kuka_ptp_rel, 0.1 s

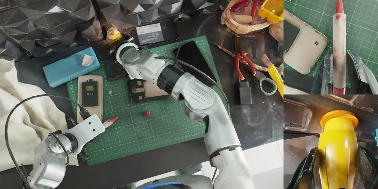R joints -81 -15 74 52 -85 -27 22, 449 1 43, 69 21 -69, -31 95 -1, 44. L joints -21 70 -18 -43 -27 63 -50, 208 124 40, 15 -47 -87, -95 -30 0, 15. Camera 145 5 822, 16 -5 -99, -27 -96 0

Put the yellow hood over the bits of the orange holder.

R: PTP_REL {A1 0.21, A2 -0.05, A3 0.10, A4 0.02, A5 -0.08, A6 0.18, A7 -0.13}
R: GRIP(37.3)
L: GRIP(0.0)
